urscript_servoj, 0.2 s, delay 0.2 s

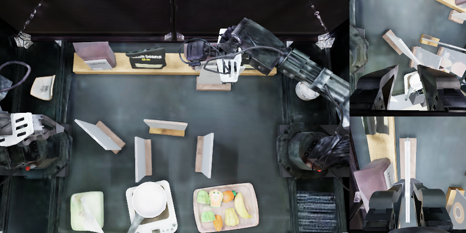R joints -39 9 -2 0 81 -38, 251 -147 185, 1 0 -100, -100 1 -1, 6. L joints 21 -53 35 -2 82 -81, 47 303 286, 12 -41 -91, 17 -89 42, 32. Camera 3 -1 865, 14 0 -99, 1 -100 0
servoj([-0.6796, 0.1603, -0.0331, 0.0048, 1.4189, -0.6545]) # right
rq_move(232) # right
servoj([0.3688, -0.9302, 0.6180, -0.0351, 1.4395, -1.4216]) # left
rq_move(122) # left

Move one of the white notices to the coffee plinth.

servoj([-0.6817, 0.1589, -0.0223, 0.0049, 1.4120, -0.6566]) # right
rq_move(160) # right
servoj([0.3335, -0.8389, 0.5921, -0.0189, 1.4570, -1.5808]) # left
rq_move(119) # left
